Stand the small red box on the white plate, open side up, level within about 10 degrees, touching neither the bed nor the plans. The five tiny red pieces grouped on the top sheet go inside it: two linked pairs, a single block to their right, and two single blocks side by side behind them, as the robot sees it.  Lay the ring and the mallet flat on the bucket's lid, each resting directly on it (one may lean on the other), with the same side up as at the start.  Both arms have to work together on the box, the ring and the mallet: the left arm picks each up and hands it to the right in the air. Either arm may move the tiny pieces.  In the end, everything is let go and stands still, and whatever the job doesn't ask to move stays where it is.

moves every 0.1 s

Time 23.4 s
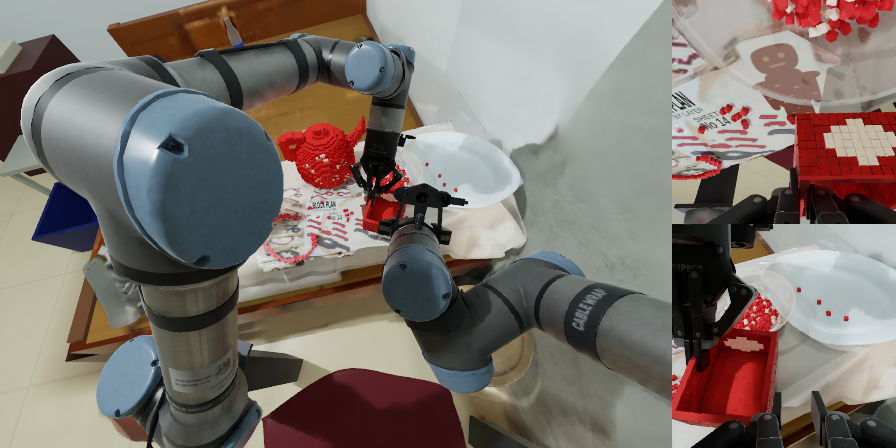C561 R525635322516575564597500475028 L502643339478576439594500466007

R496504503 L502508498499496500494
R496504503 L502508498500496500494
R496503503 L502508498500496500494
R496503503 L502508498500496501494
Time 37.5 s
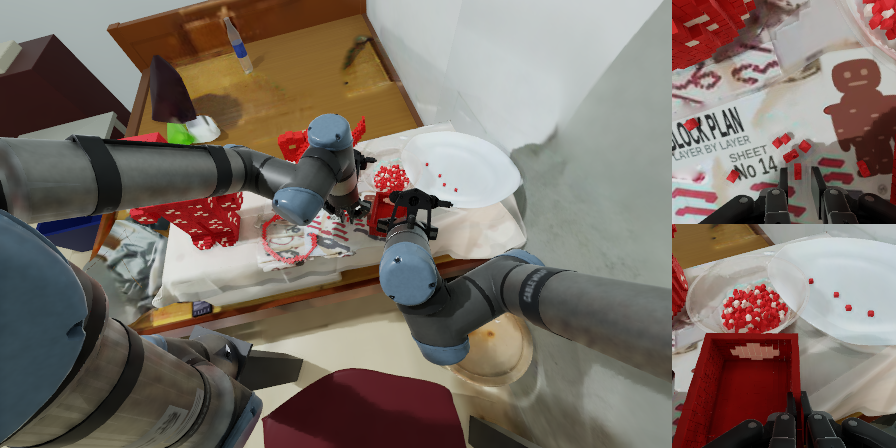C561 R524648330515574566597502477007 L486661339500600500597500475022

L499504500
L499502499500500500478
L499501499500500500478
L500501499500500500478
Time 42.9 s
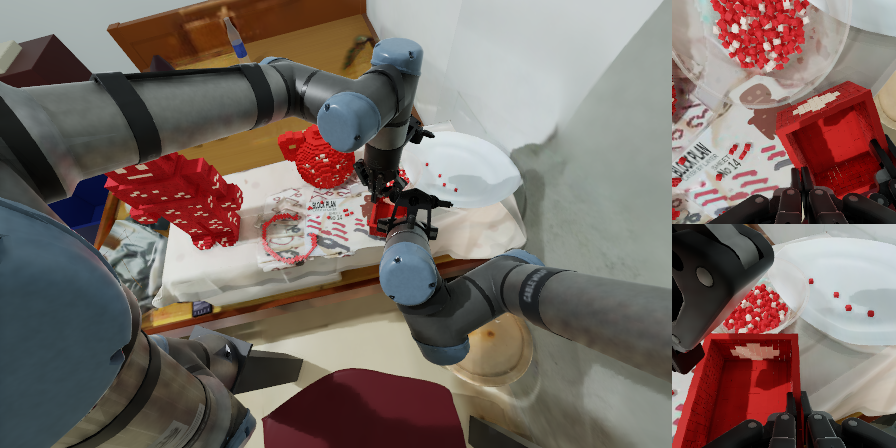C561 R524648330515574566597502477007 L506639340488598485578500438004

L520507501
L518510500
L514515500
L511520500
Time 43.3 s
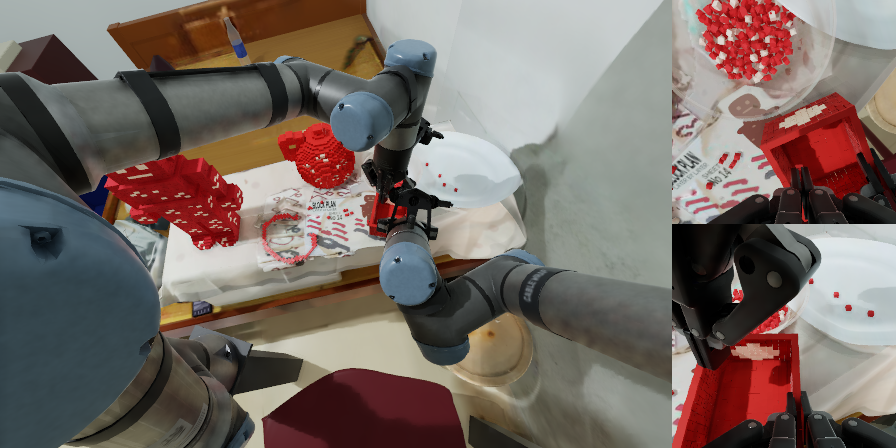C561 R524648330515574566597502477007 L511640340487598484578500438004

L509523500
L507523500
L505524500
L504526499
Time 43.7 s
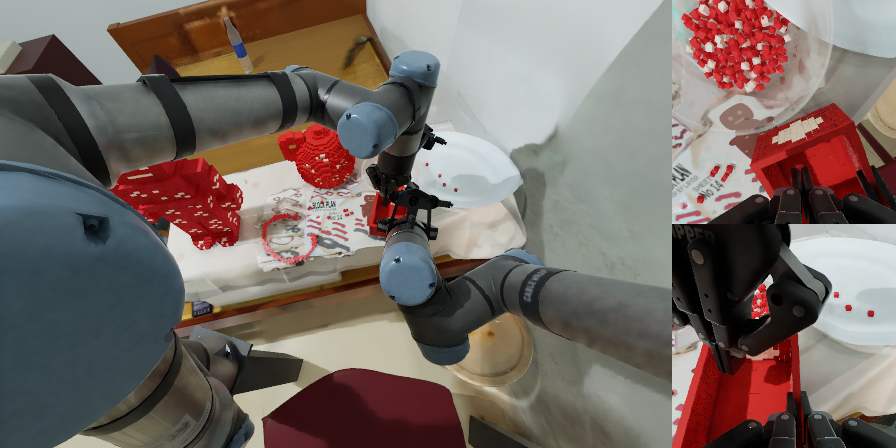C561 R524648330515574566597502477007 L513645340487598485578500438004

L502521499
L501518499
L501516499
L500512499499500500517
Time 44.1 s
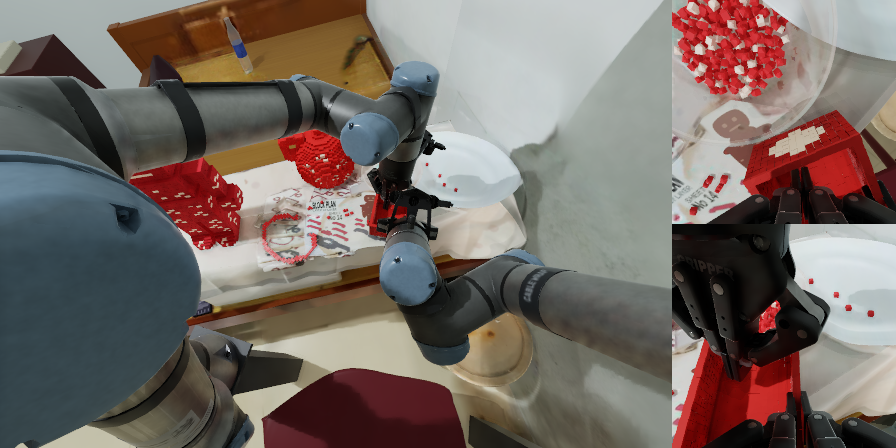C561 R524648330515574566597502477007 L513649340487598485578500438004

L500508499499500500517
L499505499499500500517
L499503499499500500517
L498496499499500500510
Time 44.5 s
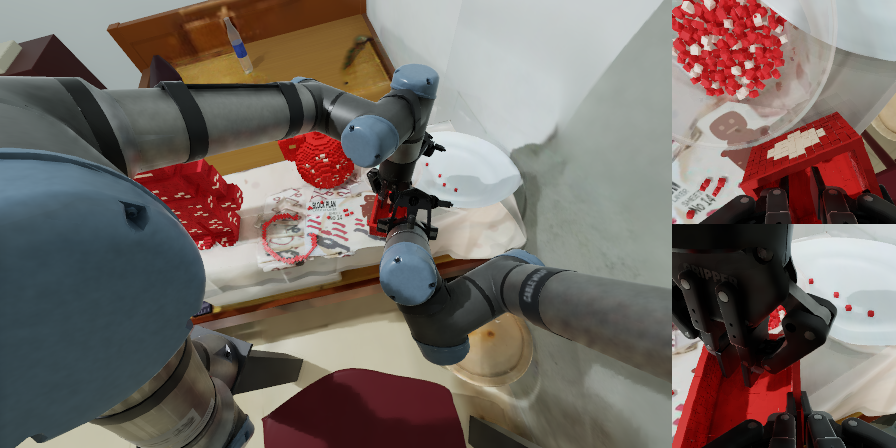C561 R524648330515574566597502477007 L513650340488598484578500438021

L497490499
L497484499
L497481500
L497479500
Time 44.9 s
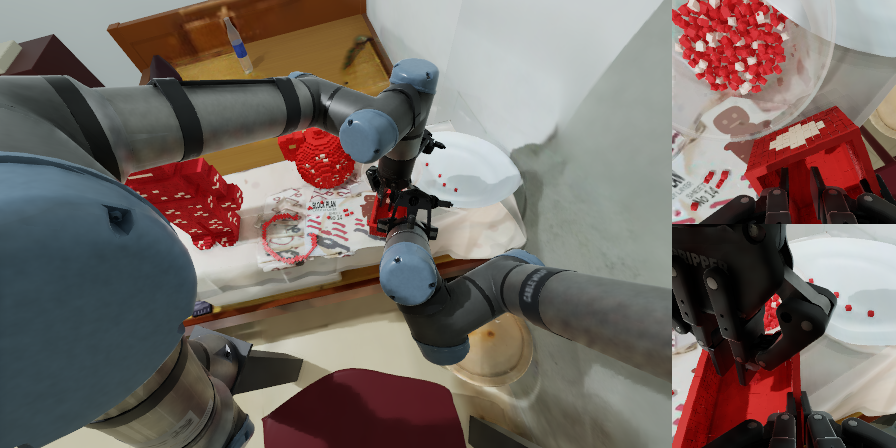C561 R524648330515574566597502477007 L513648340487598484578500438021

L497478500
L497477500
L497477500
L497483500
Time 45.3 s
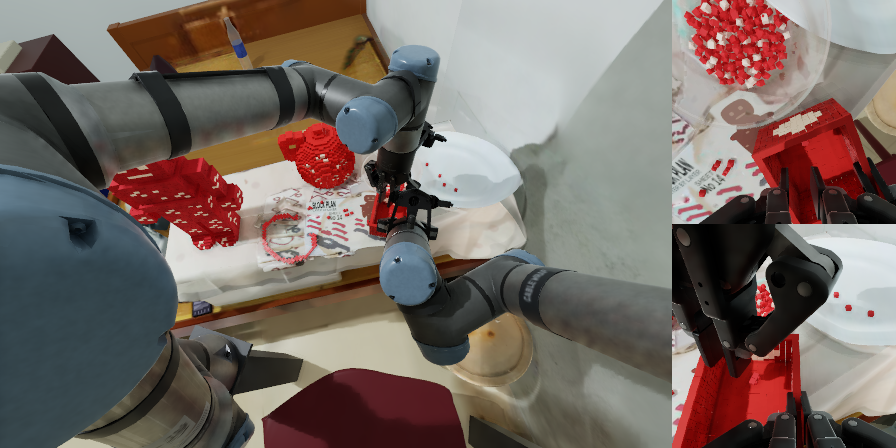C561 R524648330515574566597502477007 L512642340487598484578500438021

L498488500
L499494501
L499497501
hold
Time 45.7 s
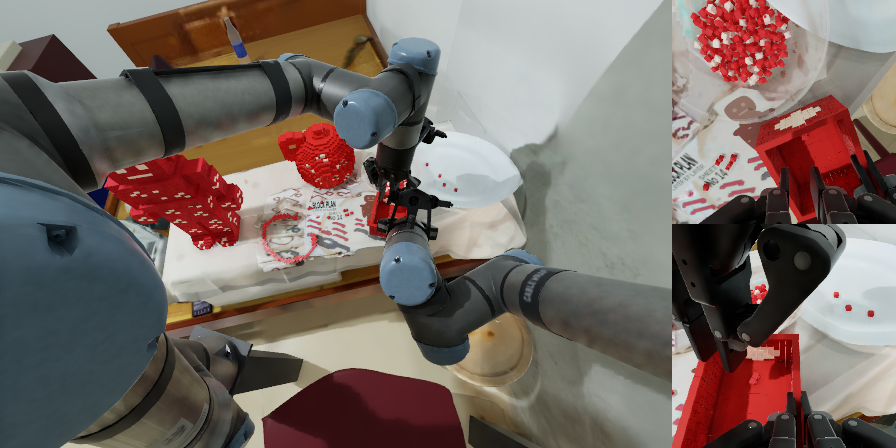C561 R524648330515574566597502477007 L512640340487598484578500438021

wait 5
L494500501501505499500
L489501501502510497500
L484501502503514496500
L480502502504517495507
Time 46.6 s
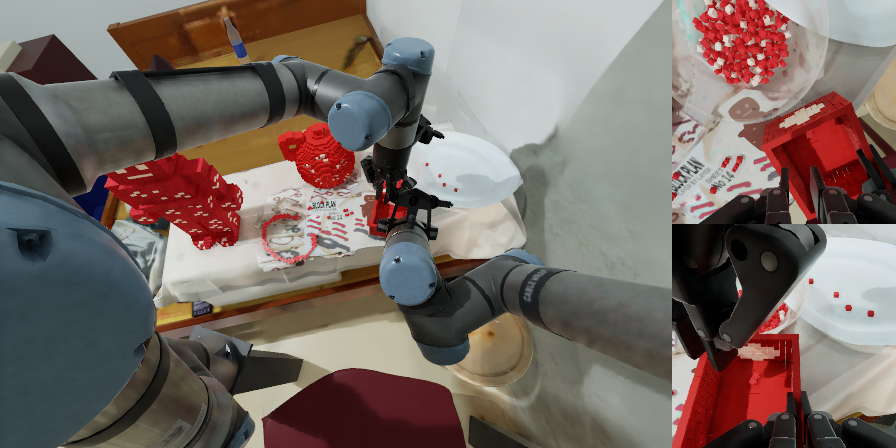C561 R524648330515574566597502477007 L510639340488598486574499433021

L478502503504519495507
L477502503504519495507
L476503503504520495510
L476503503504520495506
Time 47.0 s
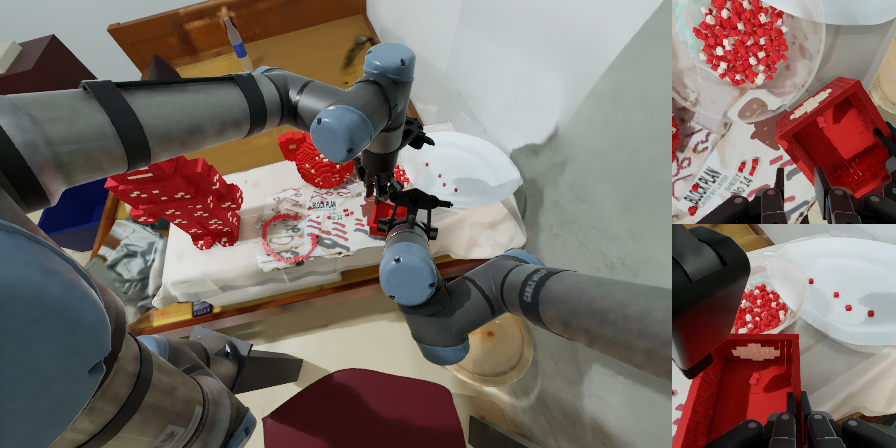C561 R524648330515574566597502477007 L504640341491599491562498422028

L477503503504520495500
L477504503504519495508
L477505503504519495506
L476506503503518495505
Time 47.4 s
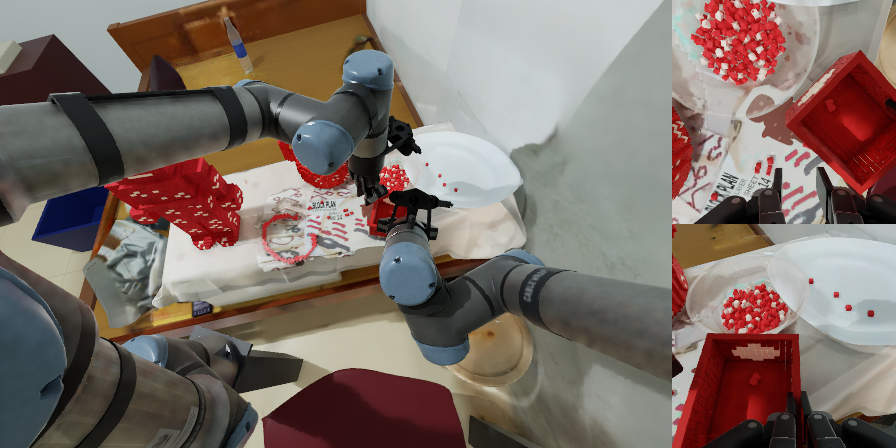C561 R524648330515574566597502477007 L499640342494600495550499414031

L479506502503516496505
L481507502502514496500
L482508502502513496500
L483509502502511497500
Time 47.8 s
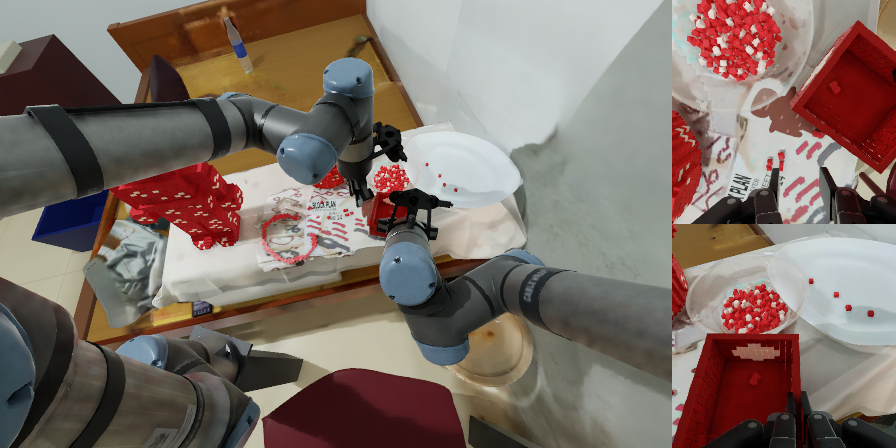C561 R524648330515574566597502477007 L494642343497600498537499407036

L483511503502510497500
L484513503502508498500
L485514503501506498500
L487515502501504499500
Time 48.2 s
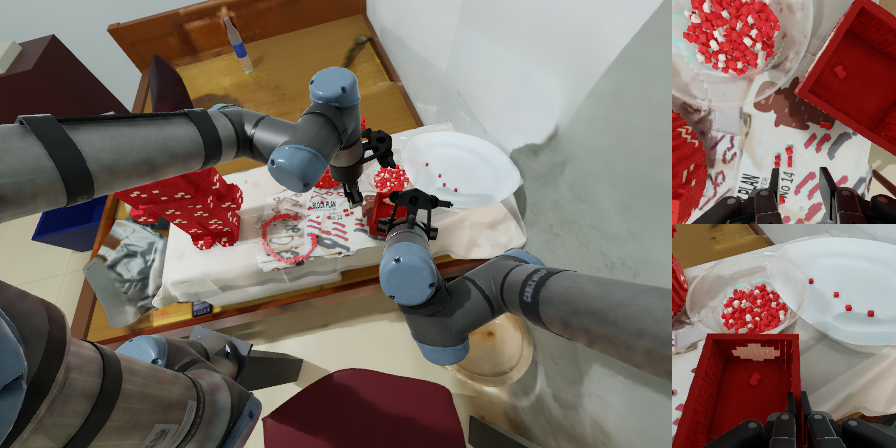C561 R524648330515574566597502477007 L490644344499600500530500405036

L488515502500503499500
L490514501
L492512501
L493512500
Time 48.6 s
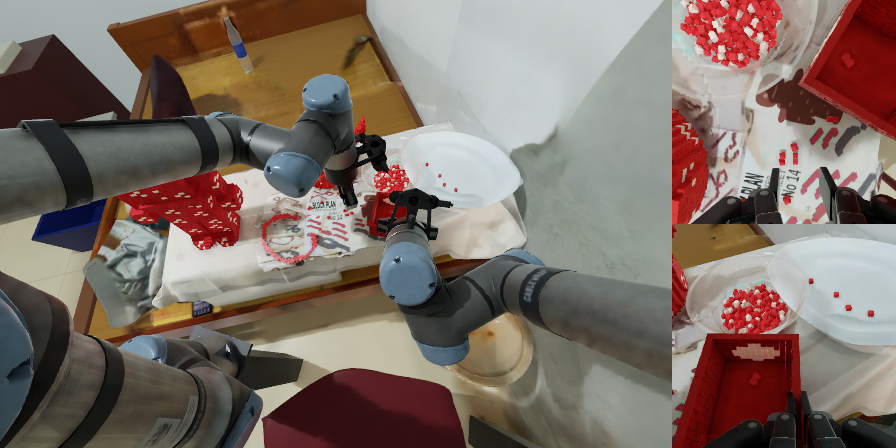C561 R524648330515574566597502477007 L488647344500600500528500404036

L494512500
L494512500
L495511500
L495511500
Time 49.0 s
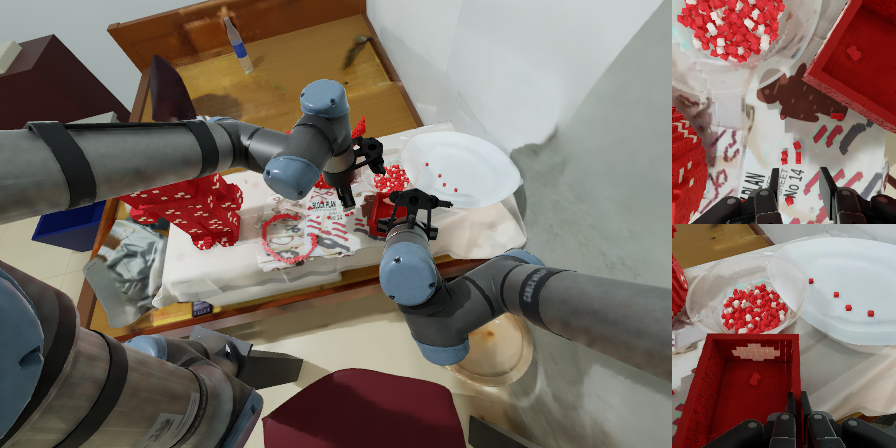C561 R524648330515574566597502477007 L486649345500600500528500404036

L495510500
L496509500
L496509500
L497508500
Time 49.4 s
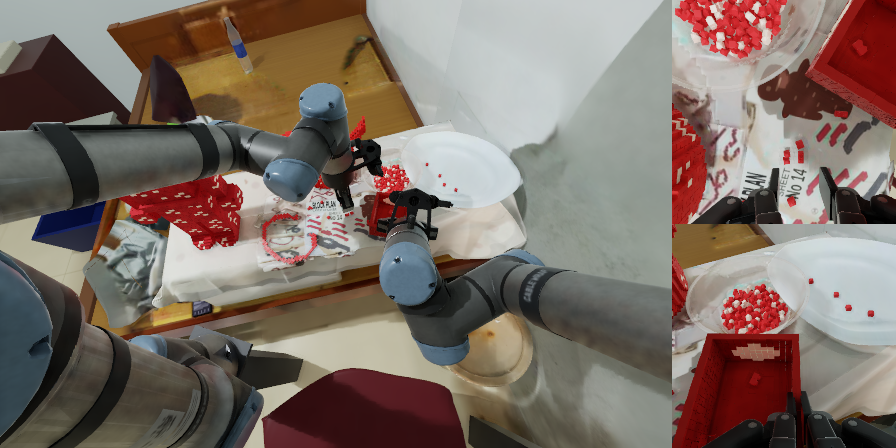C561 R524648330515574566597502477007 L485650345500600500528500404036

L497508499
L497507499
L497507499
L497507499
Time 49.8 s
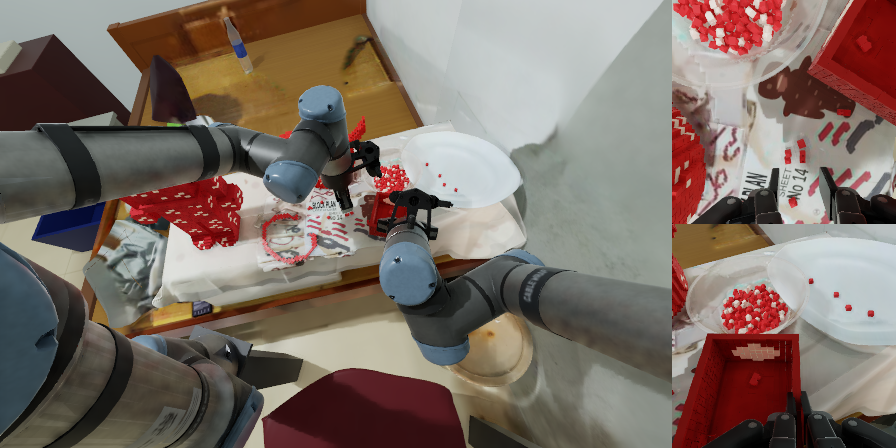C561 R524648330515574566597502477007 L485652345500600500528500404036

L497507499
L498507499
L498507499
L498506499
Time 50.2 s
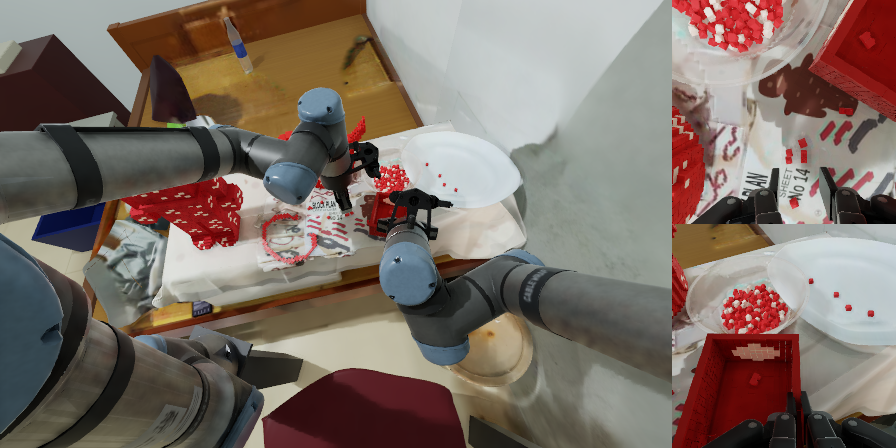C561 R524648330515574566597502477007 L484653345500600500528500404036

L498506499
L497506499
L497506499
L498506499
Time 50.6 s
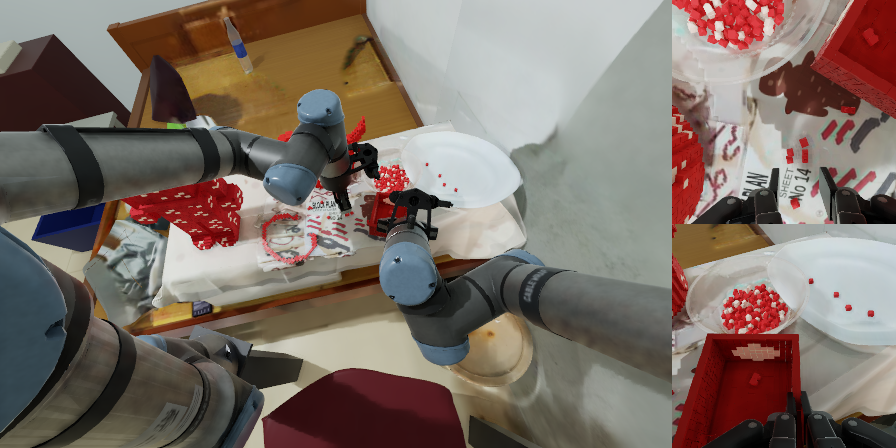C561 R524648330515574566597502477007 L484653345500600500528500404036

L499505499
L499504499
L499503499
L499503499
L499503499
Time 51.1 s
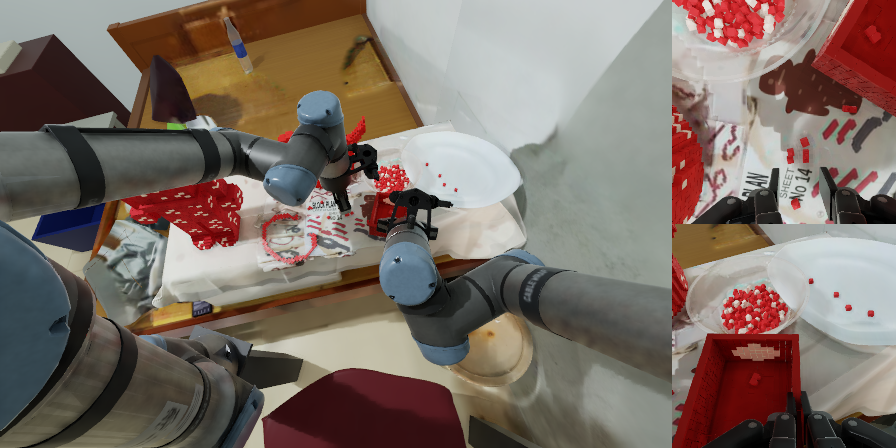C561 R524648330515574566597502477007 L483654345500600500528500404036

L500502499
hold
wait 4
L501505500
L502511501501501500500
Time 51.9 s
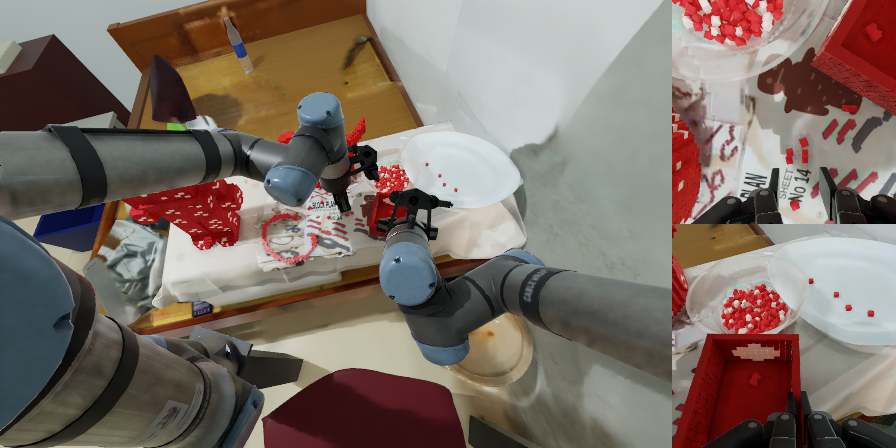C561 R524648330515574566597502477007 L483655345500600500528500404036

L503517501
L504519501
L503518501
L502516501
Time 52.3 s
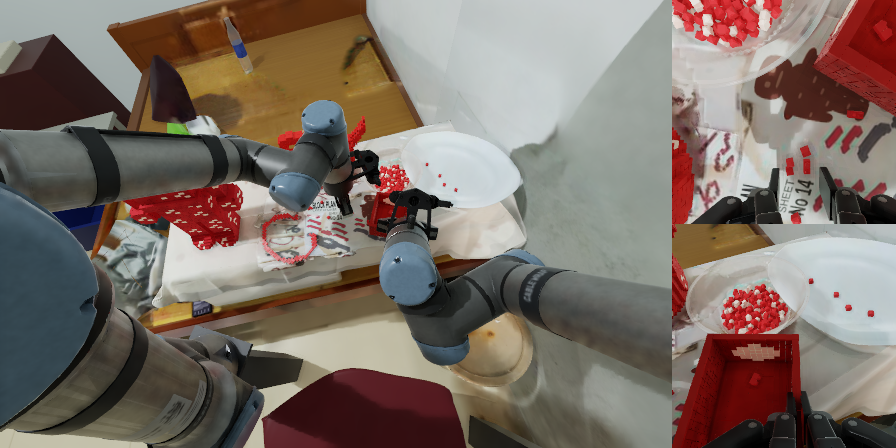C561 R524648330515574566597502477007 L484659345500600500528500404036

L501512501
L500509500
L500506500
L499504500
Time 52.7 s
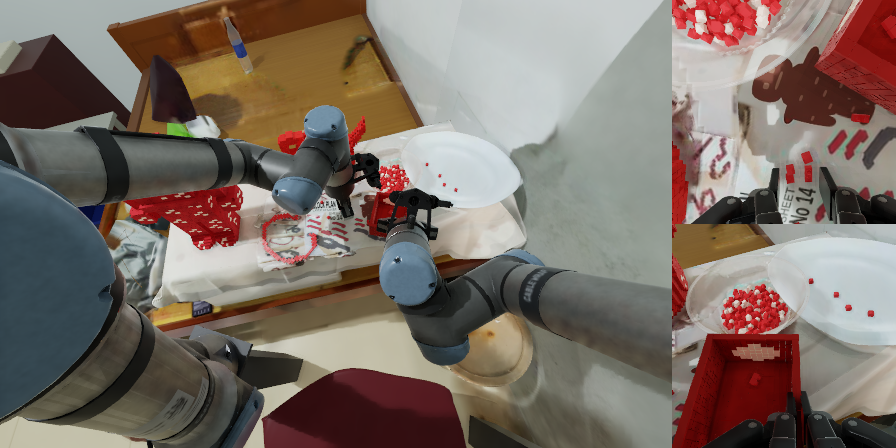C561 R524648330515574566597502477007 L485661345500600500527500404036

L499502500500501500464
L499501500500501500464
L499501500500501500464
hold
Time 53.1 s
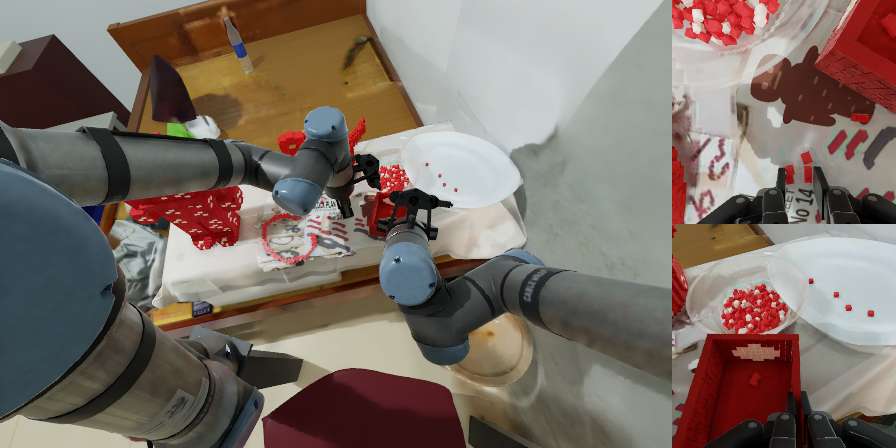C561 R524648330515574566597502477007 L485662345500600500527500404019

L500500501500500500474
L500500501500500500488
L500500501500500500490
L500500500500500500490
L500500500500500500490
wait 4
L501493500500496500490
L501487500499493501490
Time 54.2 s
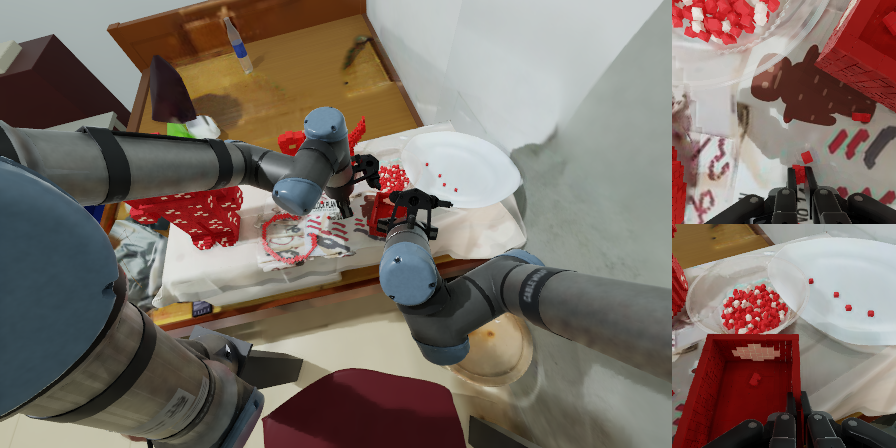C561 R524648330515574566597502477007 L484662345500600500527500404010

L502482500499490501490
L502477500499488501490
L502479500500489501490
L503478499500485502490
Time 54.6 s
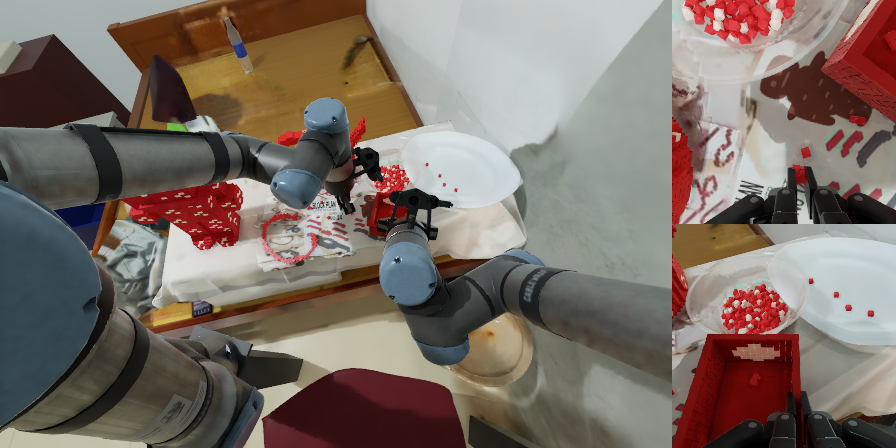C561 R524648330515574566597502477007 L485658345499600499536499407010

L503478499500481502490
L504478499499478503490
L504477498499475503490
L504480499499477502490
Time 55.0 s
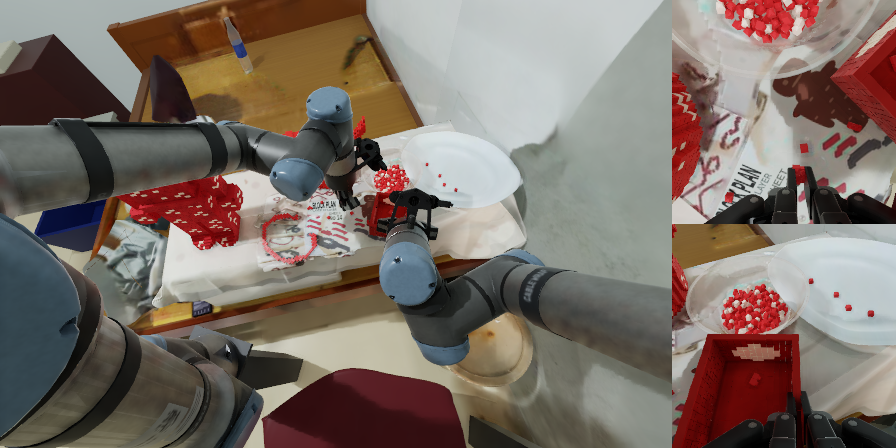C561 R524648330515574566597502477007 L485653345497600498549500413010

L503482499499480502490
L502487499500486501490
L502491499500491501490
L501494500500495501490
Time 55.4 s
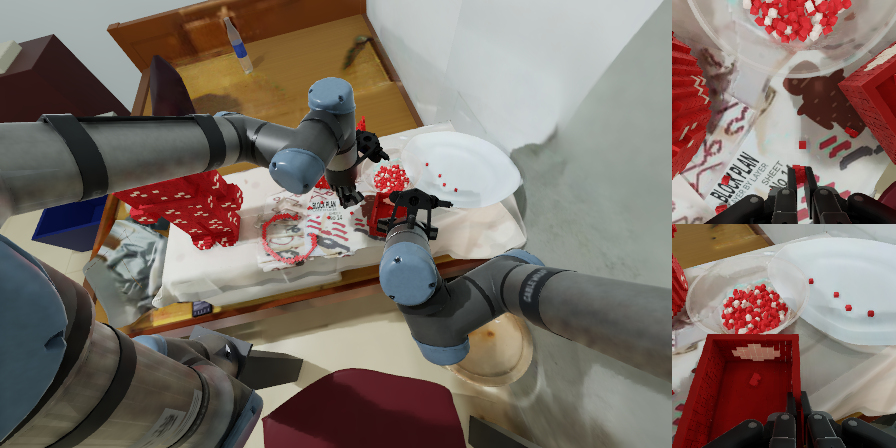C561 R524648330515574566597502477007 L486650345496600497563500422010

L501496500
L501497500
L500498500
hold
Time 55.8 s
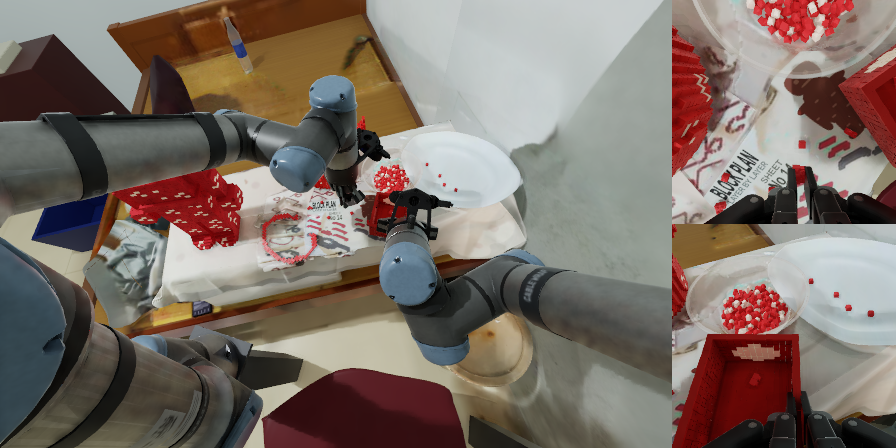C561 R524648330515574566597502477007 L486649345496600497564500423010

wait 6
L505497498499498501490
L509493497498496502490
L513489495496494503490
L515487494495492504490
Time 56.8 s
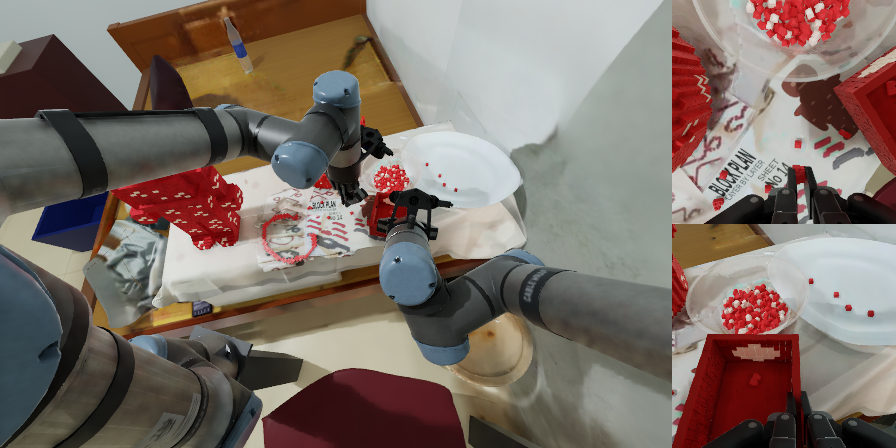C561 R524648330515574566597502477007 L488647344495600495566500425010

L516486493495491505490
L516487494495491505490
L517487493495492505490
L517488493495492505490
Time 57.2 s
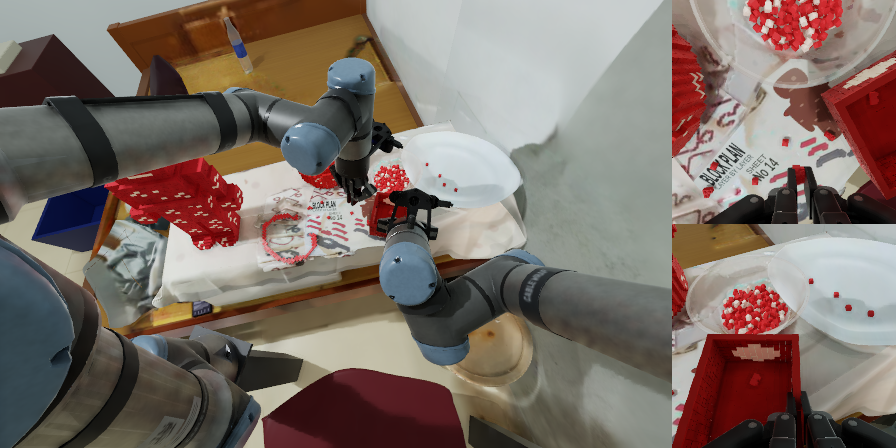C561 R524648330515574566597502477007 L492643343491599491571500430010

L518488493495492504490
L517489493496492504490
L518491493496493504490
L520493493497494503490
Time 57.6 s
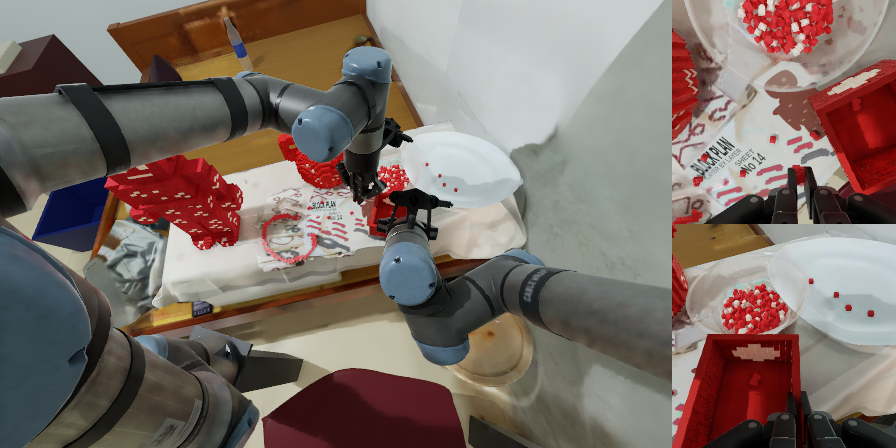C561 R524648330515574566597502477007 L496640341489599487575500434010

L521494492497495503490
L520496493498496502490
L521498492498497502490
L521500492
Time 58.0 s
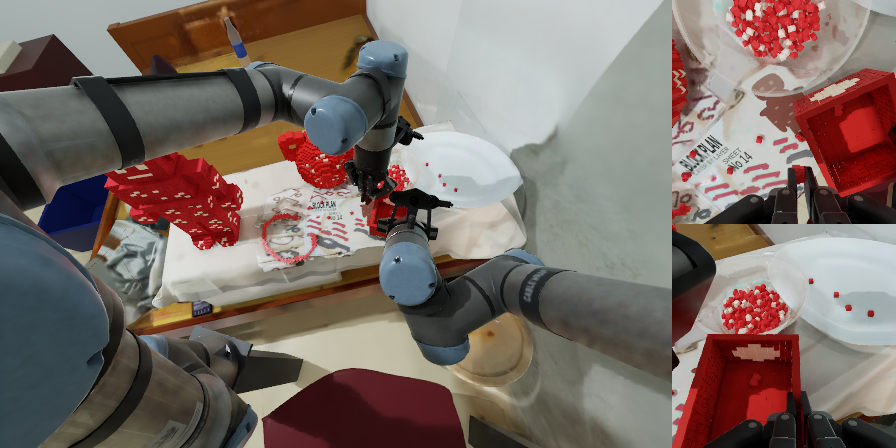C561 R524648330515574566597502477007 L501639339487598485578500437010

L522501492
L523502492
L521503492
L520505493
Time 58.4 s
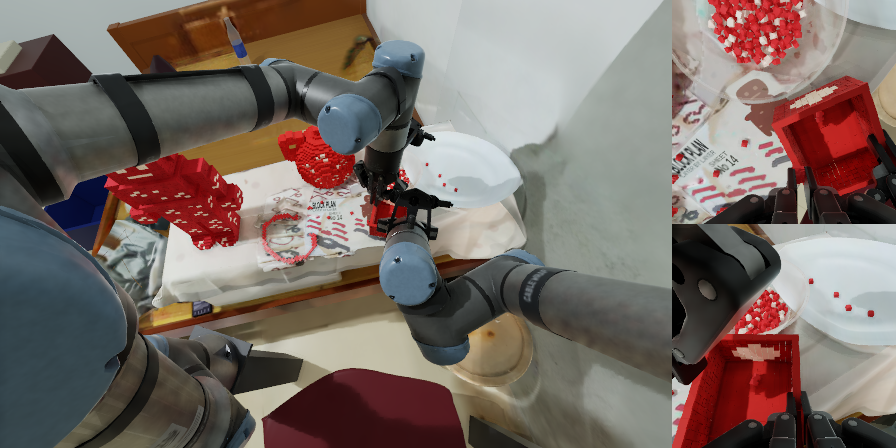C561 R524648330515574566597502477007 L505639338487598484578500437010

L518507493
L515511494
L513514495
L510518497
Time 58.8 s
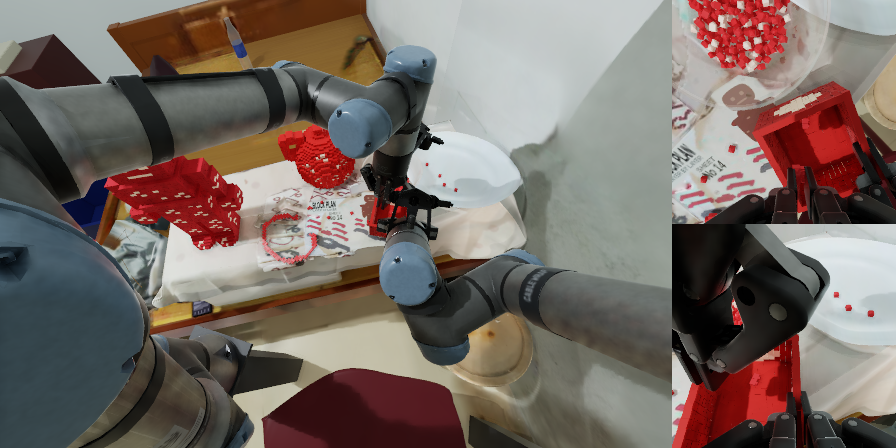C561 R524648330515574566597502477007 L510641336487598484578500437010

L508521498
L506524498
L505526498
L504525497
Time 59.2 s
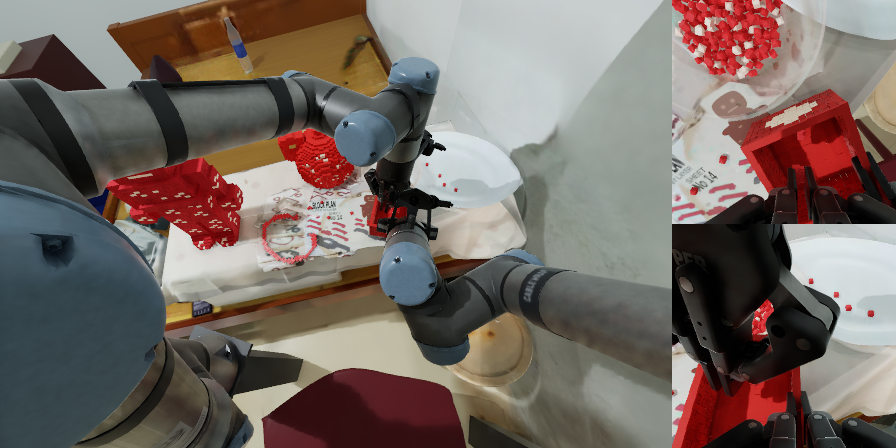C561 R524648330515574566597502477007 L512645336487598484578500437010

L502523498
L501520498
L500514499499500500514
L500509499499500500514
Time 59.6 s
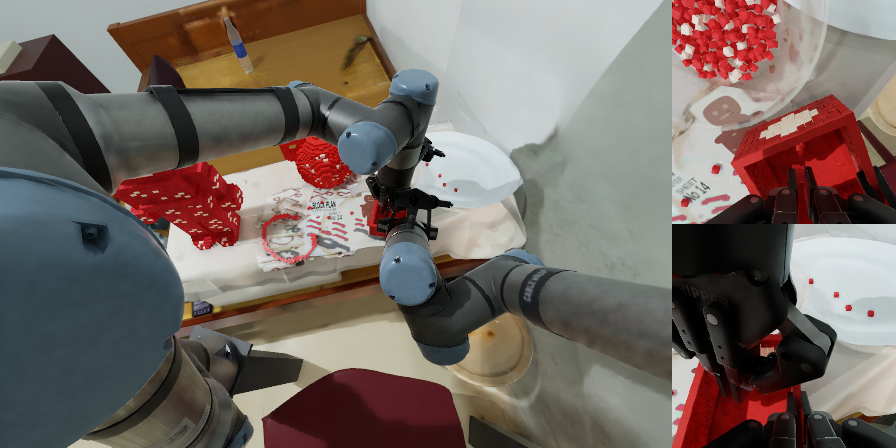C561 R524648330515574566597502477007 L512650336487598484578500437010

L500505499500500500514
L499503499500500500514
L498496499500500500511
L498490499
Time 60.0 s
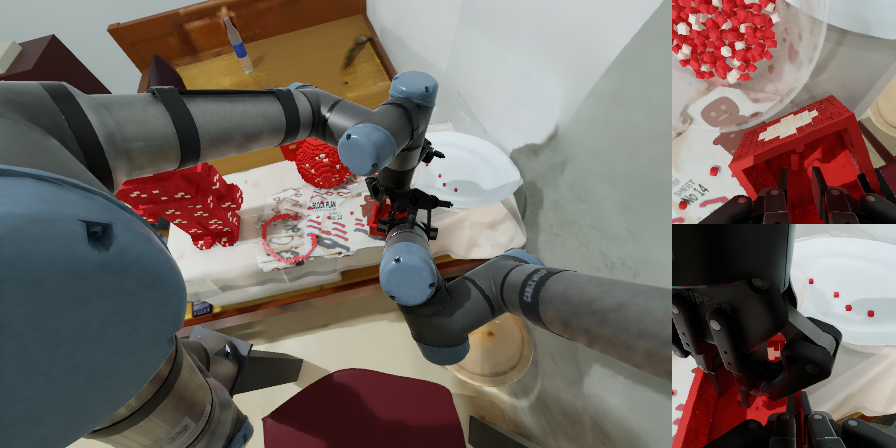C561 R524648330515574566597502477007 L512650336487598484578500437024

L497483500
L497481500
L497479502
L497478502
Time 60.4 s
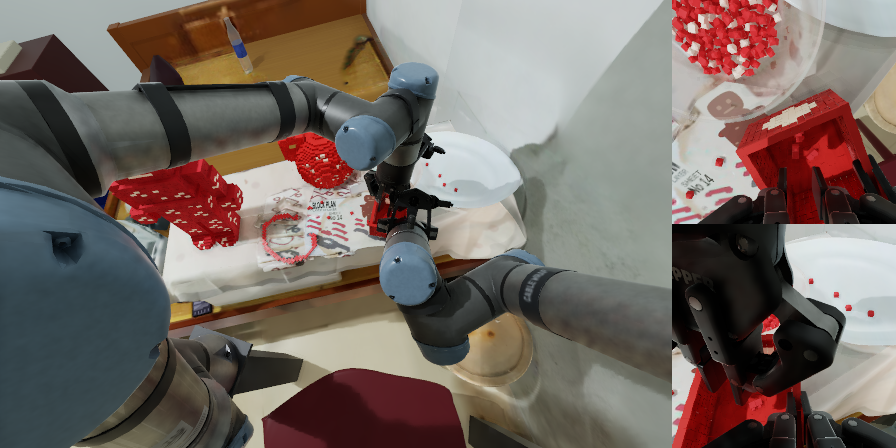C561 R524648330515574566597502477007 L511646336487598484578500437024

L497477502
L497477501
L498482501
L498488501
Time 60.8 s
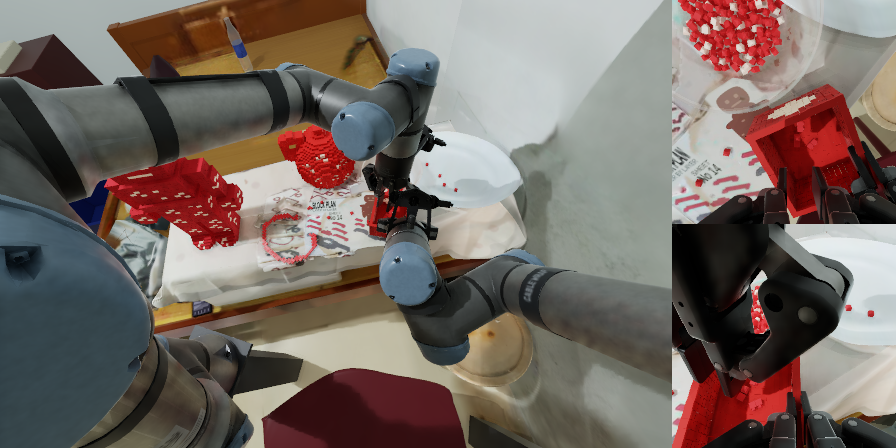C561 R524648330515574566597502477007 L511641336487598484578500437024

L499493501
L499496501
L500498500
hold
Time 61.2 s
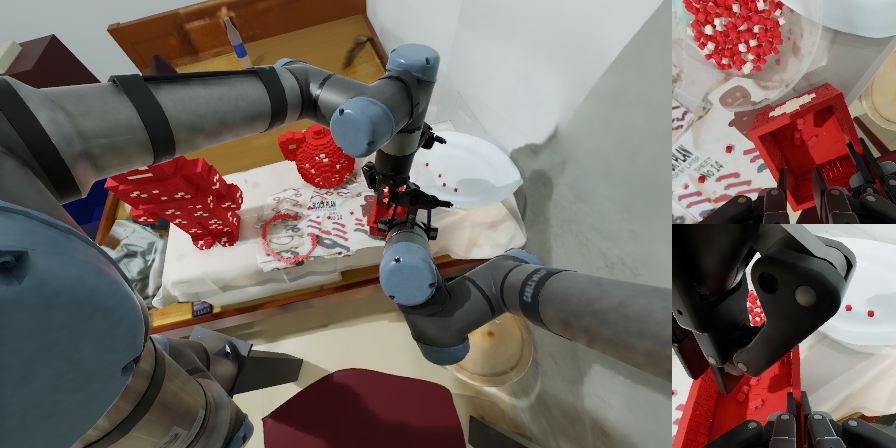C561 R524648330515574566597502477007 L511640336487598484578500437024

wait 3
L494501503501502499500
L489501505503505497500
L484502507504508495500
L480503508505509494500
L479503508506510494500
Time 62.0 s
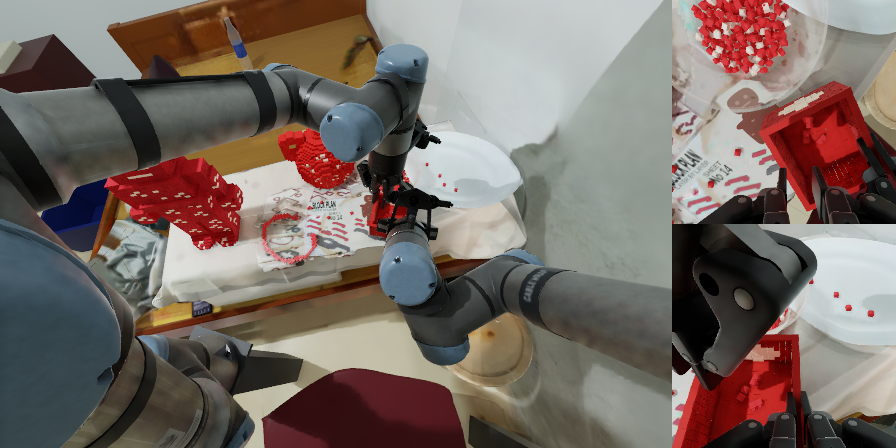C561 R524648330515574566597502477007 L508639337489599487575500434024

L478504508506510494500
L478504508506510494500
L477505508506510494500
L479505508506509495500
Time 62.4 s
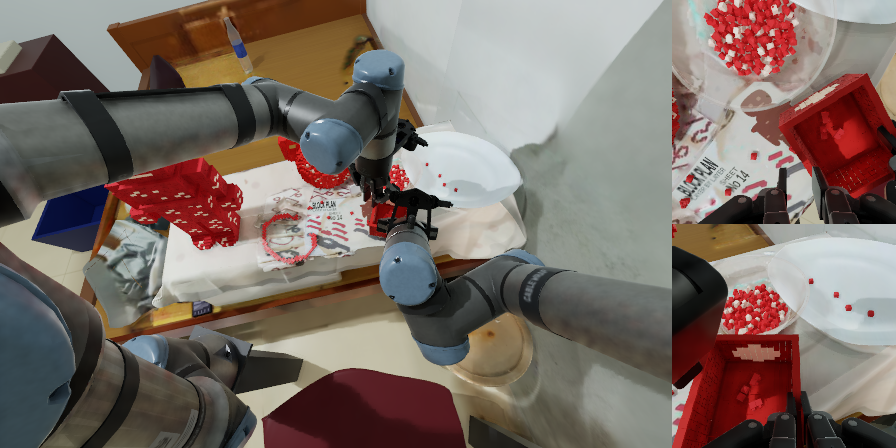C561 R524648330515574566597502477007 L503640339494600493569499428024

L480507507505508495500
L481508507504507496500
L482511506504506496500
L483513506503505497500
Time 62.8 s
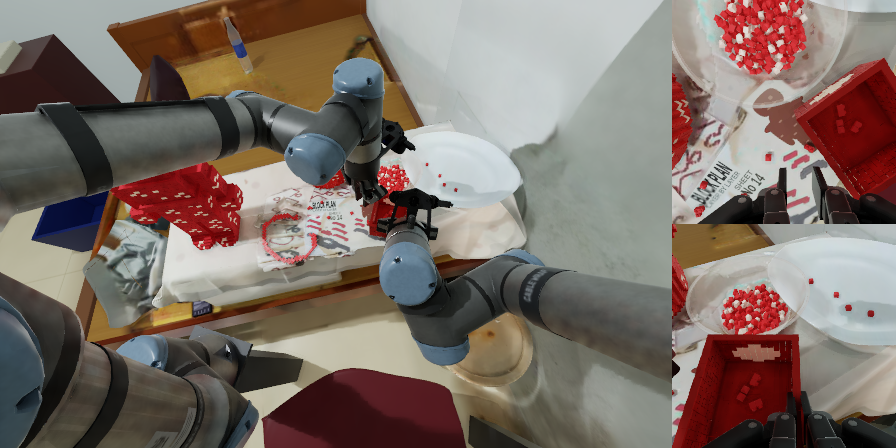C561 R524648330515574566597502477007 L498642342497600498564500423024

L484515505502504497500
L485515504502503498500
L487515504501502498500
L489515503
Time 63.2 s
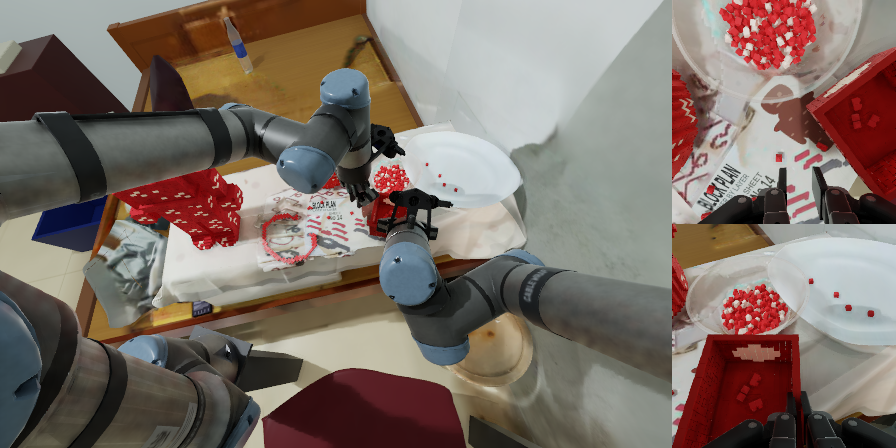C561 R524648330515574566597502477007 L494645343499600500562500422024

L491515502
L492514501
L493514501
L493514501
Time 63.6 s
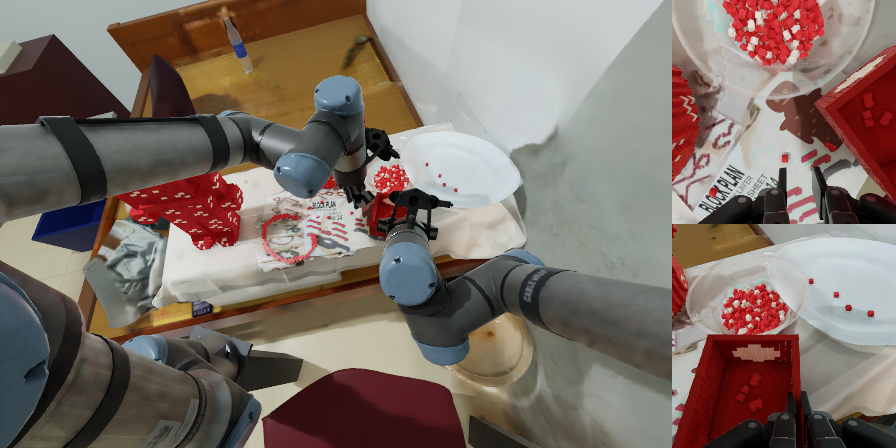C561 R524648330515574566597502477007 L492648344500600500562500421024

L494513500
L494512500
L495511500
L496510500
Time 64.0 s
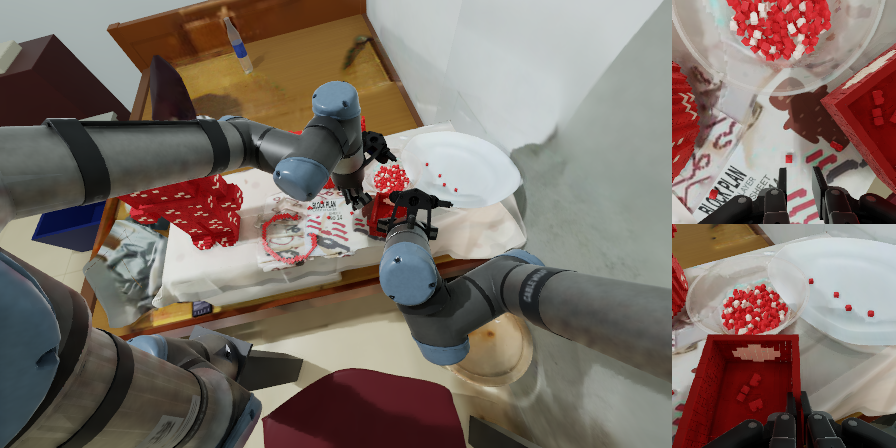C561 R524648330515574566597502477007 L491650344500600500562500421024

L496509500
L497508500
L497508500
L497508499
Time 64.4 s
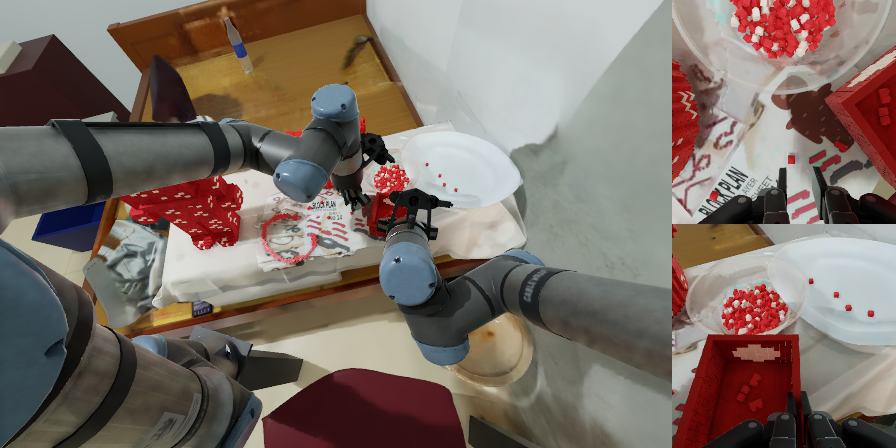C561 R524648330515574566597502477007 L490651344500600500562500421024

L497507499
L497507499
L497507499
L497507499
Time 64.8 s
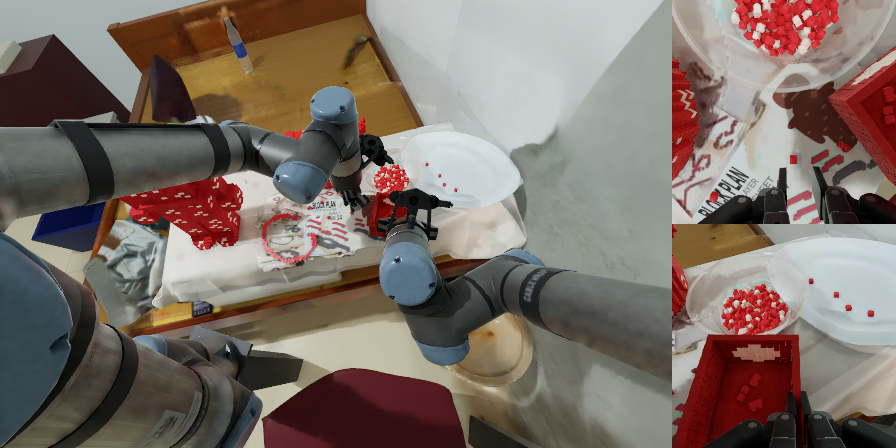C561 R524648330515574566597502477007 L490652344500600500562500421024

L497507499
L498507499
L498507500
L498507500
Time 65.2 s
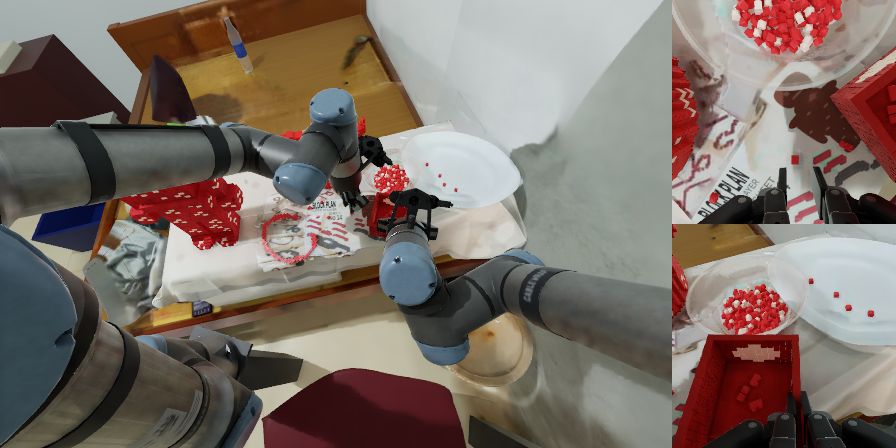C561 R524648330515574566597502477007 L489653344500600500562500421024

L497506500
L498506499
L498505499
L499504499
